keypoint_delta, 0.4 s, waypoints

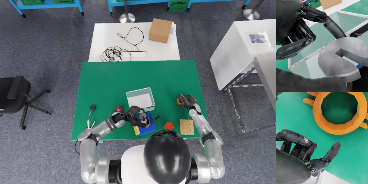R 398 1230 475, -35 91 25, 58 0 81, 96, tips 36 91 144, 48 176 148, 30 99 79, 7 105 80, -18 110 73. L 11 1122 303, 29 95 -11, -38 1 -93, 54, tips 85 -117 111, 93 -150 139, 48 -91 76, 27 -99 79, 11 -103 74. Camera 1287, -2 91 42, 100 2 0

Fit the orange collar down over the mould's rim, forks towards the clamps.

R488532508497500496503500504t500500500i500500500 L510500480516500540484500460t500500500i500499500
